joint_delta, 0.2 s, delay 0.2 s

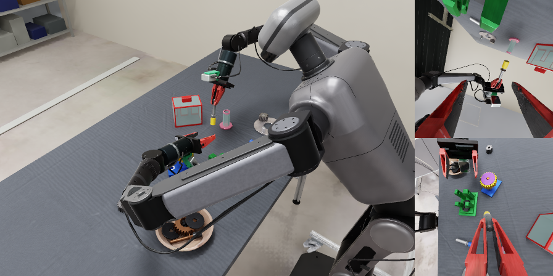R joints 38 136 -68 13 -55 -12, 423 -116 223, -2 62 -79, 96 -20 -18, 11. L joints -13 136 -78 -70 35 -94, 369 49 182, -14 -98 -16, 95 -9 -30, 75. Camera -140 808 906, 42 -66 -63, -84 -54 0

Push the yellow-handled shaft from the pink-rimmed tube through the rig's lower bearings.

R496584517556579538489 L500500500500500500501
